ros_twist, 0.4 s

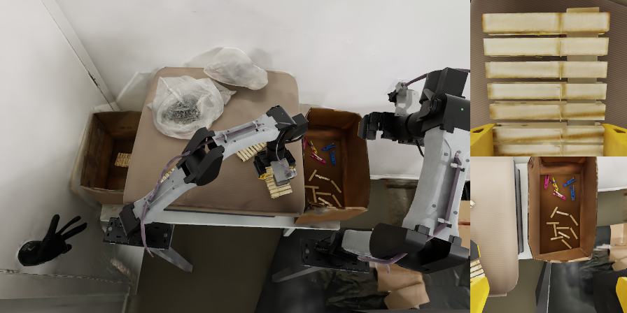R 272 -356 695, 44 2 -90, 0 -100 -2, 94. L 243 -107 436, -27 -12 -96, -38 92 -1, 72. Camera -149 3 1281, 46 3 -89, 11 -99 2

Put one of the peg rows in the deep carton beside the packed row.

right_twist: {linear: {x: 0.000, y: 0.000, z: 0.000}, angular: {x: 0.00, y: 0.00, z: 0.00}}
right_gripper: {position: 0.094}
left_twist: {linear: {x: 0.000, y: 0.002, z: 0.035}, angular: {x: 0.01, y: 0.01, z: 0.00}}
left_gripper: {position: 0.067}
